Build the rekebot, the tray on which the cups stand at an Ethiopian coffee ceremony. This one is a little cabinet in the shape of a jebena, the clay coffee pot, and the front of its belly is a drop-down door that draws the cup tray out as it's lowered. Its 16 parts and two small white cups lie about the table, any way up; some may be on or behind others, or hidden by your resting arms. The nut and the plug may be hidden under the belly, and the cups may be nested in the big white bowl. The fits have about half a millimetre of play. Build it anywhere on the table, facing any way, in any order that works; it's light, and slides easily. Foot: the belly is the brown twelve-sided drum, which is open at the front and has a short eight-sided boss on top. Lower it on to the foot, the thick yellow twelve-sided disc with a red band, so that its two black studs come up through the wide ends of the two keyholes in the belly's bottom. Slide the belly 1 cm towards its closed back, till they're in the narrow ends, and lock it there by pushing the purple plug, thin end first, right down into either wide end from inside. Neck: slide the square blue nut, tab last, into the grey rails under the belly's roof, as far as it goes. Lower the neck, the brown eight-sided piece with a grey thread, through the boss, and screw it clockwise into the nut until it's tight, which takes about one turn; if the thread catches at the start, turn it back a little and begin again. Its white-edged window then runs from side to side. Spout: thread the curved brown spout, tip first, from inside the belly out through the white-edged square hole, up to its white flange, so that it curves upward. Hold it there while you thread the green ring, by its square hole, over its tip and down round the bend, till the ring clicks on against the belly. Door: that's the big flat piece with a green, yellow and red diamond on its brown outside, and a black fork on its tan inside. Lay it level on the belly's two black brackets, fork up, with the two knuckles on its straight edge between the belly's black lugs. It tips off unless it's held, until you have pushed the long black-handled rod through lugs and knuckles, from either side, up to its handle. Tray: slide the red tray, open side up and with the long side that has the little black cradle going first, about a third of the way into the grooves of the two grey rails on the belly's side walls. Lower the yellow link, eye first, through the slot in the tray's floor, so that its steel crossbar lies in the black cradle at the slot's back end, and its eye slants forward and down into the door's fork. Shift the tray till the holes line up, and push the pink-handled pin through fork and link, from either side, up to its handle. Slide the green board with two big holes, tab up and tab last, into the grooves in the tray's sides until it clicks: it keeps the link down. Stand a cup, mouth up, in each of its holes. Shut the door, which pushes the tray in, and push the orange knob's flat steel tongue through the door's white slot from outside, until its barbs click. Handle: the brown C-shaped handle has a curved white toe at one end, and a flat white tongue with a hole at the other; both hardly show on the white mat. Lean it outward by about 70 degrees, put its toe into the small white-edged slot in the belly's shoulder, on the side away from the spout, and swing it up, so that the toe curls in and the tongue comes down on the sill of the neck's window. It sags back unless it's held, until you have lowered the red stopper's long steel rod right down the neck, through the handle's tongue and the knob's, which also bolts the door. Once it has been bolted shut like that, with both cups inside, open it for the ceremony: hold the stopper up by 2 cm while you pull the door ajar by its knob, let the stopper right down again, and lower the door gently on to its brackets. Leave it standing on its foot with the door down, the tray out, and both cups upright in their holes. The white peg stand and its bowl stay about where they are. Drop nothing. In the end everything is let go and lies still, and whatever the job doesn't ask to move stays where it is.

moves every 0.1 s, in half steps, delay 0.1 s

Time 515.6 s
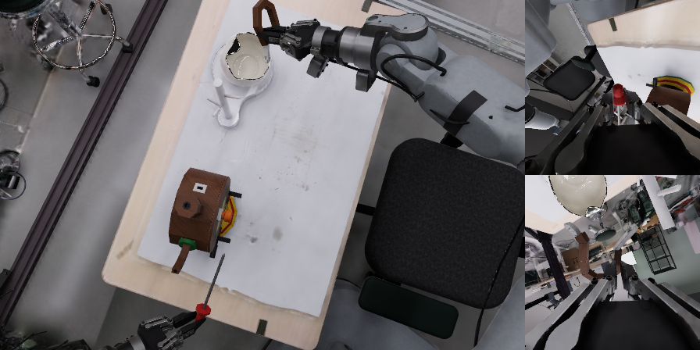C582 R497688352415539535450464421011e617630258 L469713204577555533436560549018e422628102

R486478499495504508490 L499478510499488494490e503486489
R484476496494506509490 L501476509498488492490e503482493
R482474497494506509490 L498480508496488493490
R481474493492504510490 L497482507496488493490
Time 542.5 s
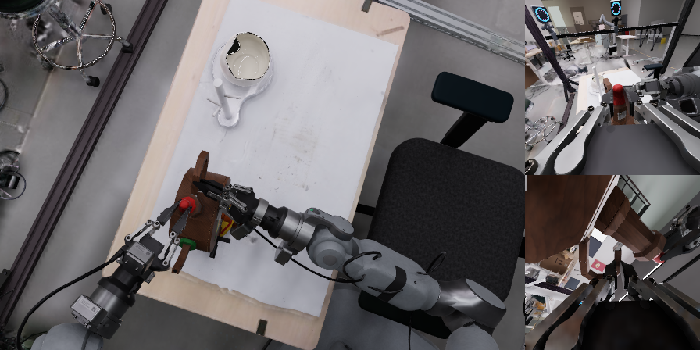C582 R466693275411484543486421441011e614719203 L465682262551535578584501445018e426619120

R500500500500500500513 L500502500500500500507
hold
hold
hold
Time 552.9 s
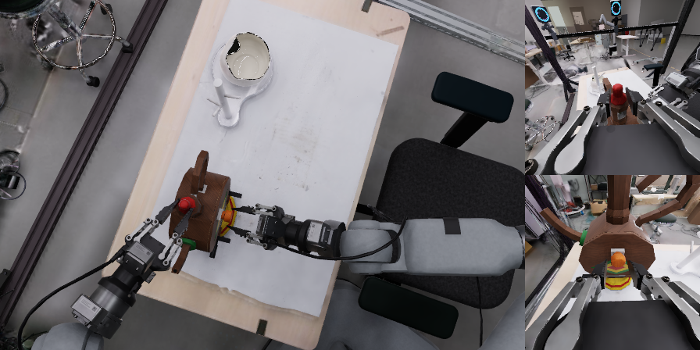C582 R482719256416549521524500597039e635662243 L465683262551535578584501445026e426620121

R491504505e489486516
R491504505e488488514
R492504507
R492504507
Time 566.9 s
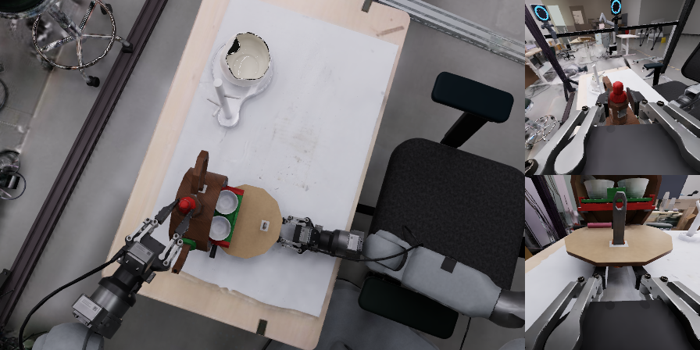C582 R500755252406525523524501597037e643694200 L464684262551535578584501445030e426620121

R496490505 L502494503
R498490504 L501492502
R496488505 L501492502
R508486502504496502500 L495490496
R518482499504494502500 L492486491
R526484501 L489484486
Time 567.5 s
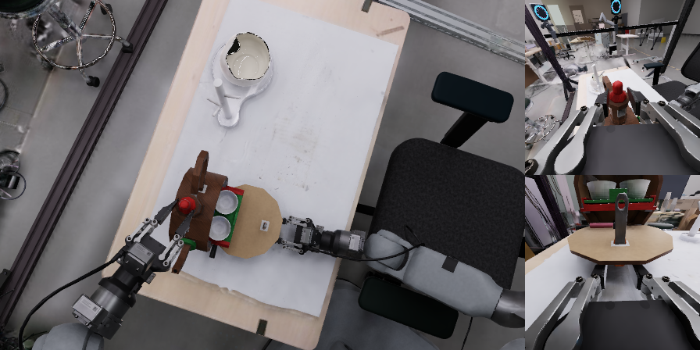C582 R501755251405525521522500598039e644693200 L464684261551535578584500445032e426620120

R525484499502496503500e514482492 L491486485
R514484501 L495490489
R513484506503498501500 L497490490
R517484501501496502500 L497488490
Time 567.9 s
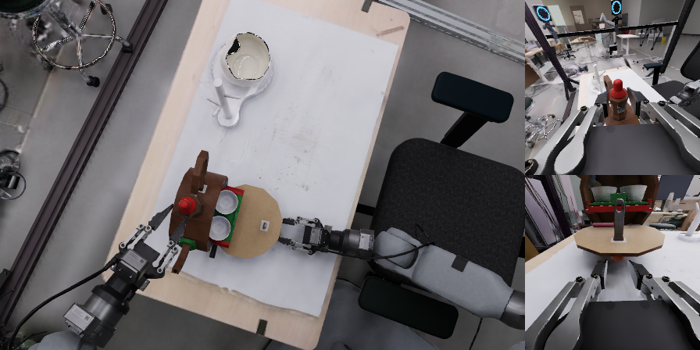C582 R506754251405525519520501598039e646689200 L462682259551535578584500445032e426619117

R516482500502496503500 L492488491
R515486502504496502500 L494488490
R513486502 L495490491
R512486504 L498490492
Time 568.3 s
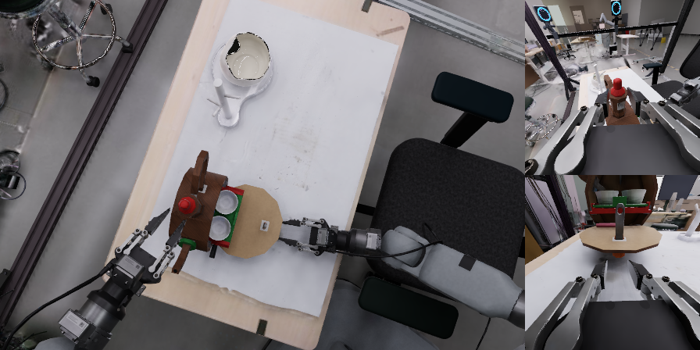C582 R510753249404525516517501599039e648686200 L461681257551535578584500445032e426618115

R508486502502498503500 L499490494
R505484501 L497490495
R507486503503496501500 L497490495
R507486503 L497492495
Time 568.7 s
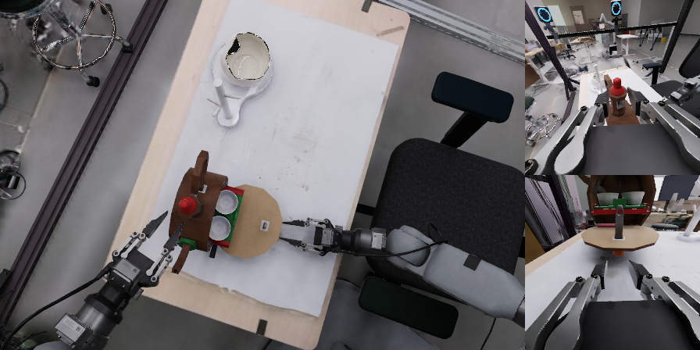C582 R512753249404525515515501599039e649684200 L460681255551535578584500445032e426618114

R505486504 L499492494
R505486501 L499490494
R504484502502498503500 L497490495
R504484502 L497490495
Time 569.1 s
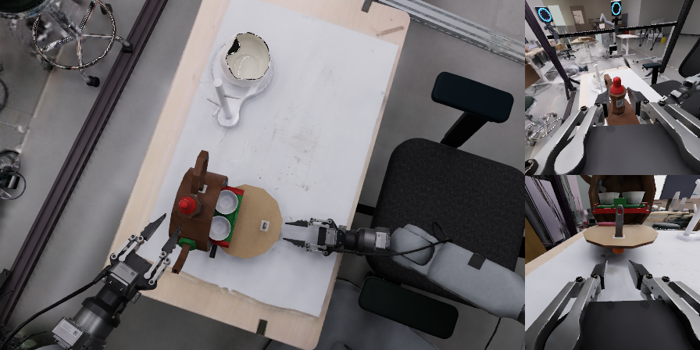C582 R514752249404525514514501599039e650682200 L459680254551535578584500445032e425618113

R504486502 L497492495
R505488501502498503500 L498492497
R504486502 L500492496
R506488506504498502500 L499490494
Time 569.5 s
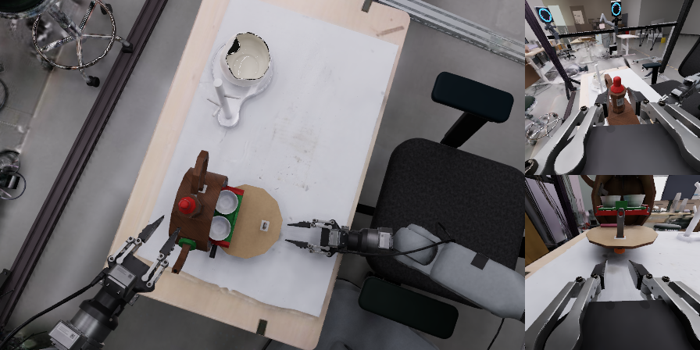C582 R516751248404525512513501599039e651680200 L459680253551535578584500445032e425617112

R507488503 L497490495
R505488504503498501500 L498492497
R500488504 L499492498
R496488505e498508492 L500492500
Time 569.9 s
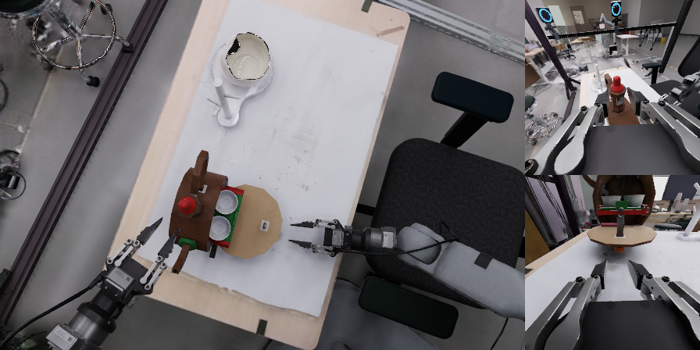C582 R518751248404525512512500599039e651679200 L458680252551535578584500445032e425617111

R495488503e497510490 L503494501
R494486506 L503494501
R494486506 L503494501
R493488504 L500494500
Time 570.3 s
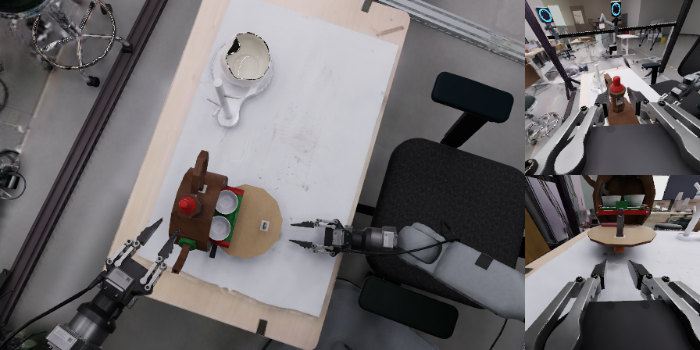C582 R518751248404525511512500599039e651680199 L458679252551535578584500445032e425617111

R493488504 L500494500
R495492503 L500494500
R497492502 L501494502
R497492502 L501494502
R497494502 L501494502
R498494504 L500494500
R498494504 L501494502
R498494504
R498494504 Le496508498
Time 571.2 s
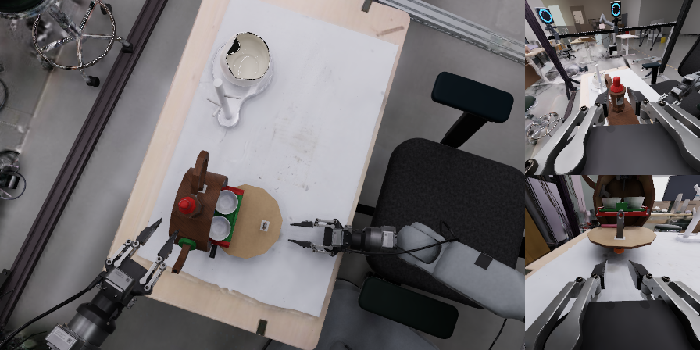C582 R518751248404525511512500599039e651680199 L458679252551535578584501445032e425617110

R498494504 Le498508497
R498494501
hold
hold
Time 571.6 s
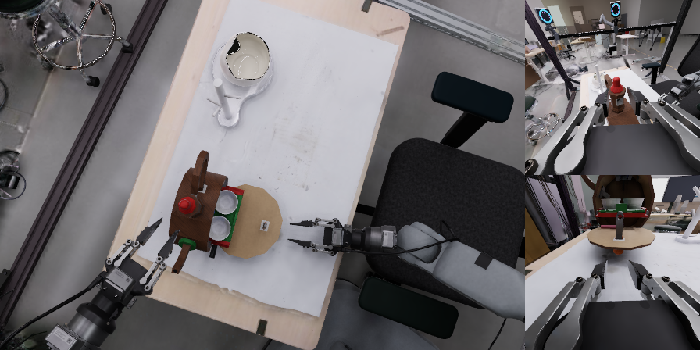C582 R517750248404524511512500599039e651680199 L458679252551535578583501445032e425618110

hold
hold
hold
hold
